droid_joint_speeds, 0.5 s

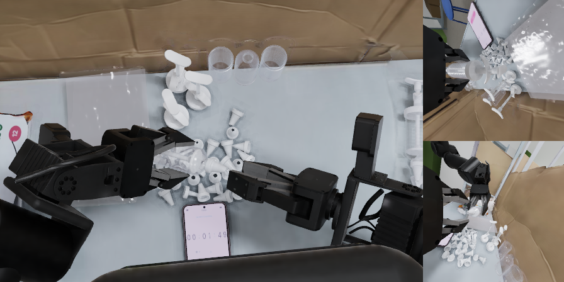R joints 35 -21 2 -129 -59 50 19, 245 -39 193, 39 87 -30, 35 -45 -82, 42. L joints 14 34 -24 -124 148 -3 62, 285 49 158, 13 -71 -69, 88 -24 41, 41. Camera 162 13 920, 18 -1 -98, -8 -100 0

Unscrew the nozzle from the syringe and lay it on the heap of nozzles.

[-0.13, 0.07, 0.14, 0.10, 0.07, 0.00, -0.05, 0.61, 0.00, 0.01, 0.00, 0.00, 0.01, 0.00, 0.00, 1.00]
